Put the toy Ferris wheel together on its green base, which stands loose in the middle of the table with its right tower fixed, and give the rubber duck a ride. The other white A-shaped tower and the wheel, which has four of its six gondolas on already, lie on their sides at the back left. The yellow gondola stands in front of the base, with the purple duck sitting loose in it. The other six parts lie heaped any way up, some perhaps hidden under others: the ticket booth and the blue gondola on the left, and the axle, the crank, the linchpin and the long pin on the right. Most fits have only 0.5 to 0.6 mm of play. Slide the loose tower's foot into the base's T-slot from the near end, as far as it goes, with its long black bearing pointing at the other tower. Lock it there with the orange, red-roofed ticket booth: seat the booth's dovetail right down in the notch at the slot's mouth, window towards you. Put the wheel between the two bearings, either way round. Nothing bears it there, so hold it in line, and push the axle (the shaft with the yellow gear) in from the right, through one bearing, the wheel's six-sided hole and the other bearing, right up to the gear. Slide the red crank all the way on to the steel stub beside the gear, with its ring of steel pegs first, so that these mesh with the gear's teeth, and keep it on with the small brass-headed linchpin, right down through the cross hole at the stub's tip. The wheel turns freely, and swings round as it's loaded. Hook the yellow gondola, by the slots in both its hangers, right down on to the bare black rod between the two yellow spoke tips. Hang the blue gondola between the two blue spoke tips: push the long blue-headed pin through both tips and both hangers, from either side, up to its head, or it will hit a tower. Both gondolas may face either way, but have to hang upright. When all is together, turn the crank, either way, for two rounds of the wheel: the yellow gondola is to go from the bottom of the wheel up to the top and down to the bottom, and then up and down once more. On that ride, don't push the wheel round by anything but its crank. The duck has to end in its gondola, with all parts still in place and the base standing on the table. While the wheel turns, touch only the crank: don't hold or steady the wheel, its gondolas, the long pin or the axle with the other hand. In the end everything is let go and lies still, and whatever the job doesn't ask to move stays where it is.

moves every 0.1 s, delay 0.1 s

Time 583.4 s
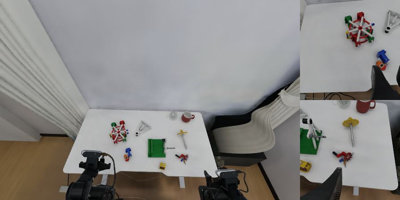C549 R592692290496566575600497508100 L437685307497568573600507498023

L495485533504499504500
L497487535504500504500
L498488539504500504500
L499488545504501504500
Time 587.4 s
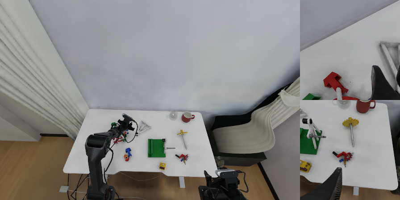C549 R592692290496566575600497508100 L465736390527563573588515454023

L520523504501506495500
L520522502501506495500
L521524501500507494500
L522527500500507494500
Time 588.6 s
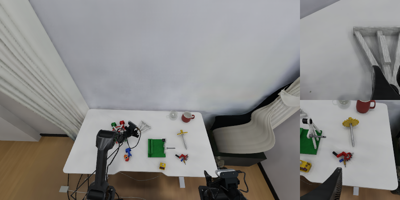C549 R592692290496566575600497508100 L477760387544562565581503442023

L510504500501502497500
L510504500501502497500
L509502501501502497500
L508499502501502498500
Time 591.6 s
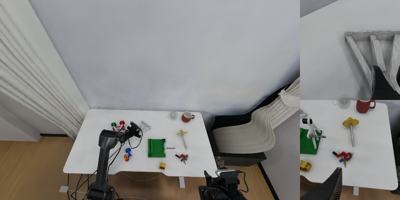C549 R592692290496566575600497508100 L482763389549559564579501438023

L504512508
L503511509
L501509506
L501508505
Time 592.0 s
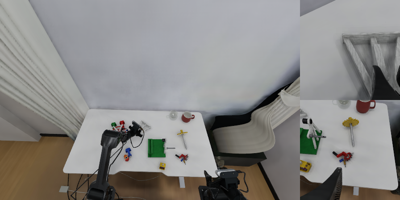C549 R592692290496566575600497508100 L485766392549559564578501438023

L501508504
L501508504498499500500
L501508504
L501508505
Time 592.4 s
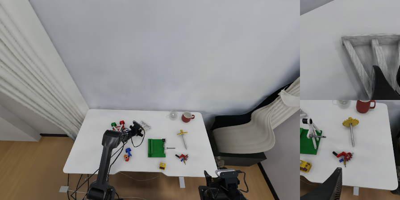C549 R592692290496566575600497508100 L486767393549559564579501438023

L501508503
L500506501
L499505499
L498504499
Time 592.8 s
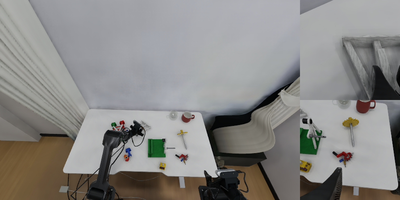C549 R592692290496566575600497508100 L487768395549559564579500439023

L498504499
L498504499
L498504499
L498504498
L498503498
L499502499
hold
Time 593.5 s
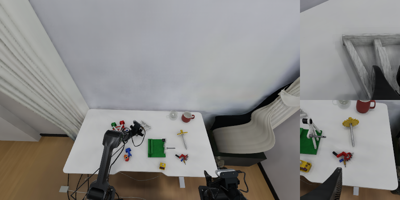C549 R592692290496566575600497508100 L487769394549560563579500439023

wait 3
L499501499500500501477
L499501499500500501477
L500500500500500501490
L500500500500500500490
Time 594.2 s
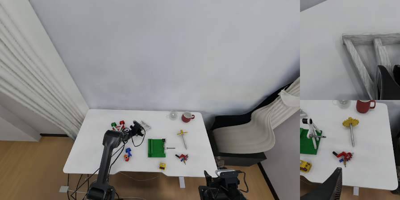C549 R592692290496566575600497508100 L487769394549560563579500439011

L499500500500500500490
L499500500
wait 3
L499500500500500500514
L499500500500500500514
L500500500500500500510
hold
hold
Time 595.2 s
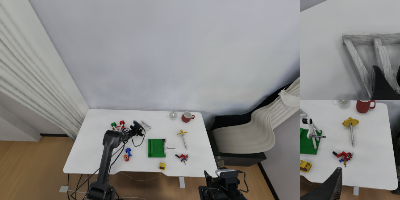C549 R592692290496566575600497508100 L487769394549560563579500439023

hold
L499500500500500500476
L500500500500500500476
L499500500500500500490
L499500500500500500490
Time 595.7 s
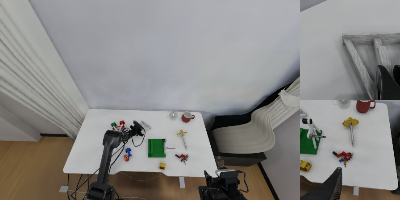C549 R592692290496566575600497508100 L487769394549560563579500439011

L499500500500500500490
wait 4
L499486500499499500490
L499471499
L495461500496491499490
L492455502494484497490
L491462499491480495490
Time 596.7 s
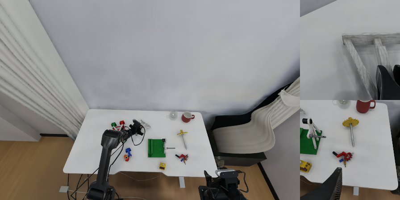C549 R592692290496566575600498508100 L485762394546563563581499442006

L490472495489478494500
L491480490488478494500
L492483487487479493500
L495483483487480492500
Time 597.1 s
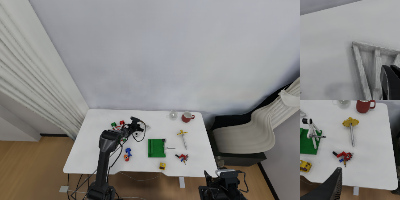C549 R592692290496566575600498508100 L482753393533568565592490463000

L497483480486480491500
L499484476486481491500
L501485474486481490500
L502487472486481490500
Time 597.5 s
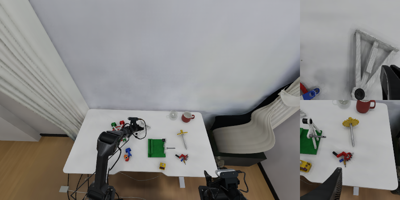C549 R592692290496566575600498508100 L481748387525575561597479485000

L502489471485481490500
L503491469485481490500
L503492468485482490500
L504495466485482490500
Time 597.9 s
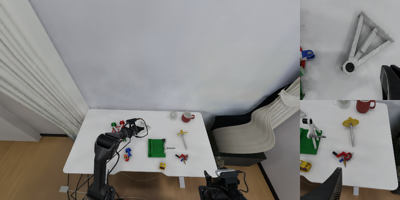C549 R592692290496566575600498508100 L481745378521582553595470510000

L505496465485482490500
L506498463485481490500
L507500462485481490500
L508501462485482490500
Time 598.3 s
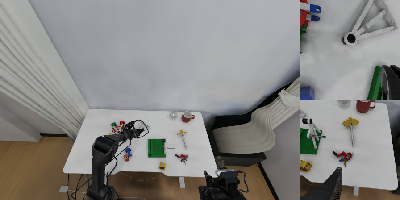C549 R592692290496566575600498508100 L482744367520588543587464534000

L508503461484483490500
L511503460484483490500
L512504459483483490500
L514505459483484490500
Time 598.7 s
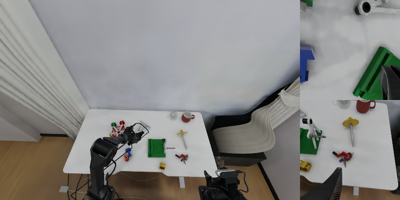C549 R592692290496566575600498508100 L484745355521593531575464555000

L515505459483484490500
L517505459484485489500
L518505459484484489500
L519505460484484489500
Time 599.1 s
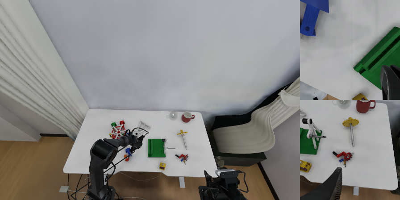C549 R592692290496566575600498508100 L488747343526595519560469574000

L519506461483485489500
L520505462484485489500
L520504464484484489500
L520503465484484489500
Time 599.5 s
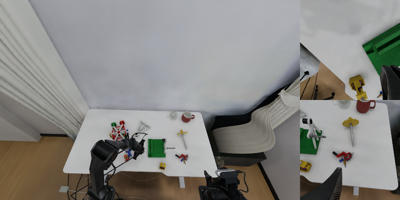C549 R592692290496566575600498508100 L494749332534594509541477588000

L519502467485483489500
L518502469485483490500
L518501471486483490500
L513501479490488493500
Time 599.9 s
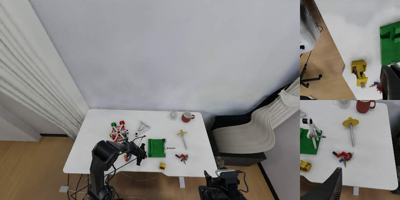C549 R592692290496566575600498508100 L499750323543590502520488597000

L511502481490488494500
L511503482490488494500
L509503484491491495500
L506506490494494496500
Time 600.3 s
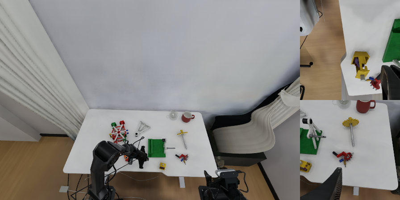C549 R592692290496566575600498508100 L502750319548588501505496600000

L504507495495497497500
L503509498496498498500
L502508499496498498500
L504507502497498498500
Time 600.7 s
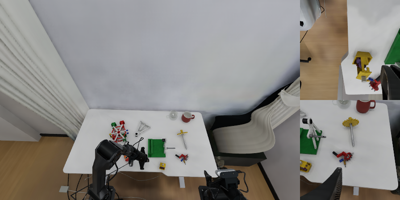C549 R592692290496566575600498508100 L503752318549587499501500600000

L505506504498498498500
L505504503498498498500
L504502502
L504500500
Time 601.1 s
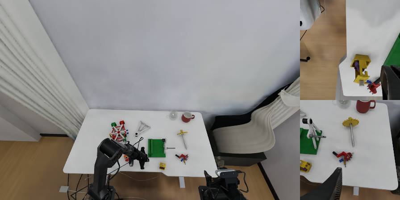C549 R592692290496566575600498508100 L503755319549587499499502600000

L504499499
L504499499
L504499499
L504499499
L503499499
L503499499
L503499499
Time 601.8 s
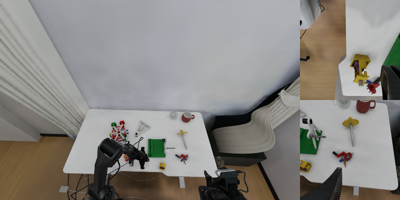C549 R592692290496566575600498508100 L503755319549587499499502600000

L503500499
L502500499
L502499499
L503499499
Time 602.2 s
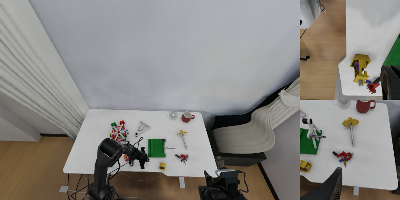C549 R592692290496566575600498508100 L503755319550587499498502600000

L502499499
L497499500501505501521
L491499502503509504521
L482499506506514509513
L476499510508516512500
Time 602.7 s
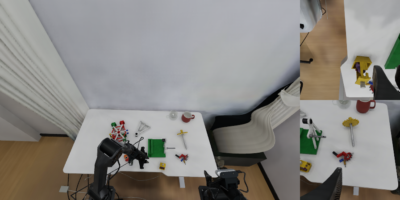C549 R592692290496566575600498508100 L501755319547588497505501600020

L472497518511517514500
L470496523513517514500
L471497529515516513500
L473497533516515512500
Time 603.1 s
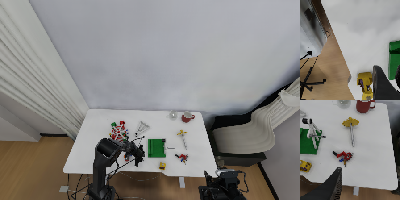C549 R592692290496566575600498508100 L492755324534594498525493597020

L477498537518515511500
L480498540519516510500
L484498541519517509500
L486500541518517508500
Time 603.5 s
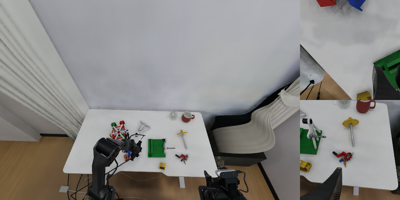C549 R592692290496566575600498508100 L485756335523597510544480588020

L488502540518518508500
L489502540518519508500
L491502539518519508500
L492502539518519508500
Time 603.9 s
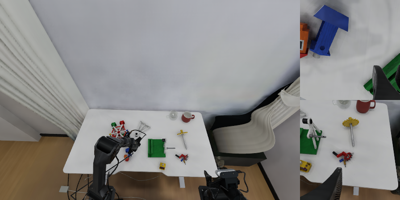C549 R592692290496566575600498508100 L481757347519595524561470573020

L493502538518519508500
L493502537518519509500
L493503537517519509500
L492503536517519510500
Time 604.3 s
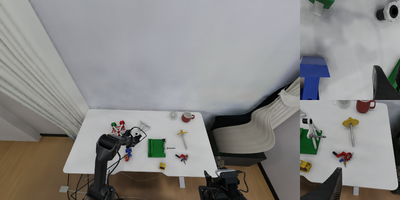C549 R592692290496566575600498508100 L478759358517591537578464552020

L492502535517518510500
L493501534518518511500
L495501533518519510500
L497500533518519510500
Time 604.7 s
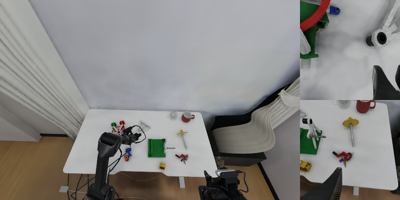C549 R592692290496566575600498508100 L475761368516586548589466529020

L500500531517519509500
L502499529517520509500
L504498527517520509500
L505498525517520508500
